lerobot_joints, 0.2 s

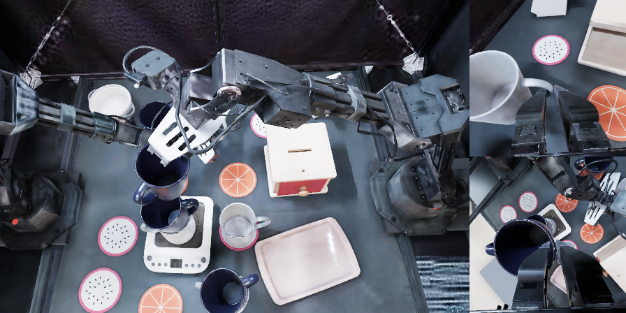R joints 3 23 -50 -7 91 43, -12 67 337, 9 42 -90, 77 -61 -20, 5. L joints 14 16 34 -51 -21 44, 178 -2 71, 44 -69 -57, -87 -48 -9, 7. Camera -285 -27 839, 45 0 -89, -3 -100 -2
{"right_j1.pos": 3.3, "right_j2.pos": 22.8, "right_j3.pos": -49.5, "right_j4.pos": -7.0, "right_j5.pos": 91.0, "right_j6.pos": 43.2, "right_grip.pos": 8, "left_j1.pos": 14.2, "left_j2.pos": 15.6, "left_j3.pos": 34.3, "left_j4.pos": -50.7, "left_j5.pos": -20.9, "left_j6.pos": 44.3, "left_grip.pos": 11}

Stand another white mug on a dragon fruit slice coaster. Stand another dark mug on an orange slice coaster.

{"right_j1.pos": 7.5, "right_j2.pos": 26.9, "right_j3.pos": -53.2, "right_j4.pos": -7.8, "right_j5.pos": 92.3, "right_j6.pos": 44.1, "right_grip.pos": 0, "left_j1.pos": 15.3, "left_j2.pos": 12.7, "left_j3.pos": 29.9, "left_j4.pos": -51.2, "left_j5.pos": -12.8, "left_j6.pos": 50.2, "left_grip.pos": 0}
